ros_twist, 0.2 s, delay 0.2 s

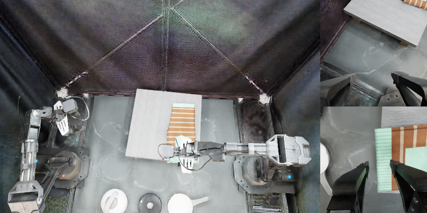R 24 -84 141, 0 25 -97, 100 -1 0, 33. L 164 369 245, 23 -53 -82, -90 -43 2, 60. Camera -211 2 1234, 42 1 -91, 3 -100 0

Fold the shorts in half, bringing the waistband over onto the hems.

right_twist: {linear: {x: 0.000, y: 0.013, z: -0.031}, angular: {x: 0.00, y: 0.00, z: 0.00}}
right_gripper: {position: 0.033}
left_twist: {linear: {x: 0.000, y: 0.000, z: 0.000}, angular: {x: 0.00, y: 0.00, z: 0.00}}
left_gripper: {position: 0.061}
